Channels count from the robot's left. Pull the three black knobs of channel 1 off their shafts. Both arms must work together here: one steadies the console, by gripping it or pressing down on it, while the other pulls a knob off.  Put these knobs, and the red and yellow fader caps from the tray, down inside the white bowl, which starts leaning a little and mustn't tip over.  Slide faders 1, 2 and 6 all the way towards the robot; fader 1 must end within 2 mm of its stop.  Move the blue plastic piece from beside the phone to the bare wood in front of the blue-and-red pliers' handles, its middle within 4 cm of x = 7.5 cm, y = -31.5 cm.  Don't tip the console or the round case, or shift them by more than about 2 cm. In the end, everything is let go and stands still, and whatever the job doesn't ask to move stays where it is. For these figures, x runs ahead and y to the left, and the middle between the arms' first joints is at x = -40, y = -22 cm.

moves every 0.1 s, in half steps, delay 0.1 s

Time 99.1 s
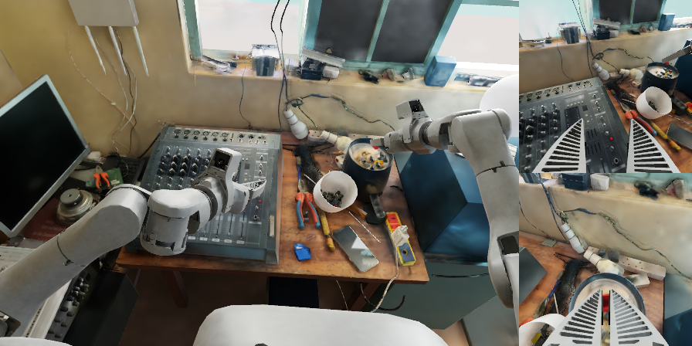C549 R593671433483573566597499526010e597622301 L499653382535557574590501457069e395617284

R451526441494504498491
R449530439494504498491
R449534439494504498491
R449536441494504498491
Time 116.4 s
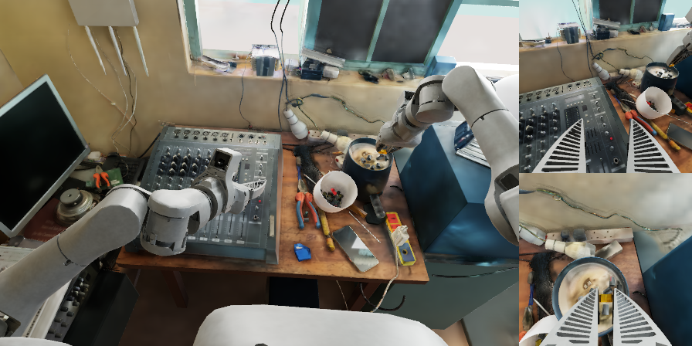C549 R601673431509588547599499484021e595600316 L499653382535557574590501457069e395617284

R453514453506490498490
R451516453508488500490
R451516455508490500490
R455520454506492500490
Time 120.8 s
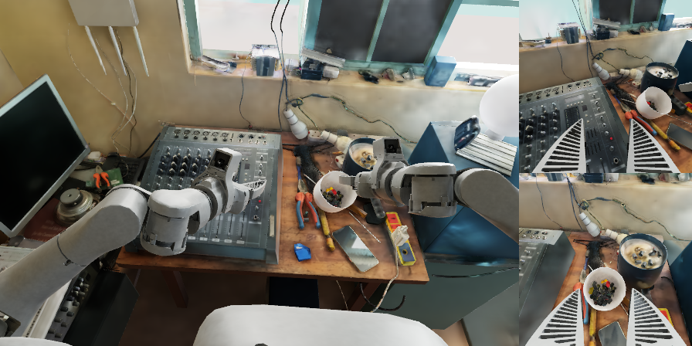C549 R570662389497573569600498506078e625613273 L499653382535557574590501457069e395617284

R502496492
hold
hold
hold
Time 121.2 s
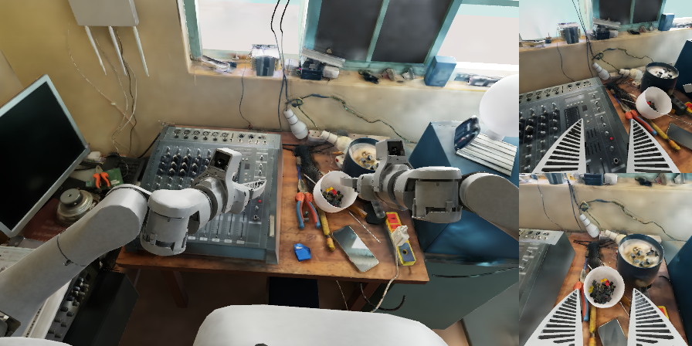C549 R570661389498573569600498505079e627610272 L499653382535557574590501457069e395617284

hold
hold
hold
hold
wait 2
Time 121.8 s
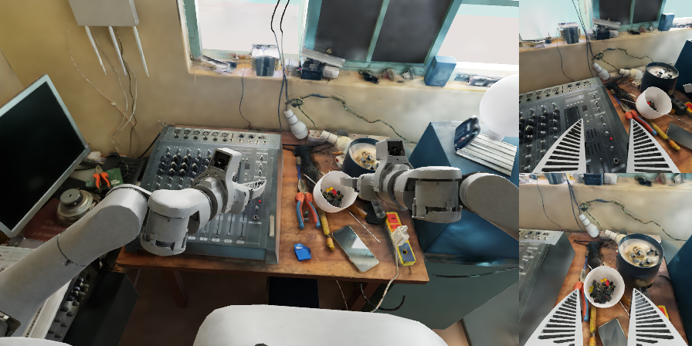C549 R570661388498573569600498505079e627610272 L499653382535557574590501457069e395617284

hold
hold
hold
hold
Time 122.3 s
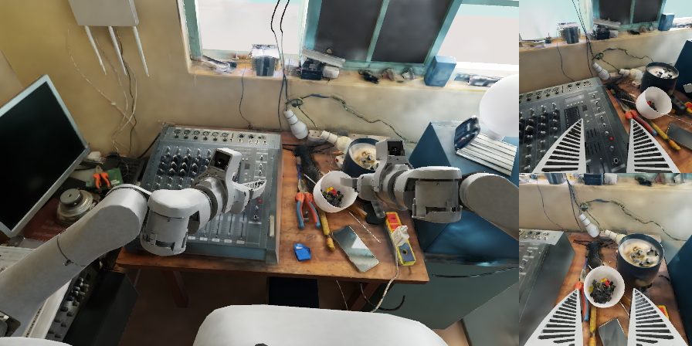C549 R570661388498573569600499505079e627610272 L499653382535557574590501457069e395617284

done
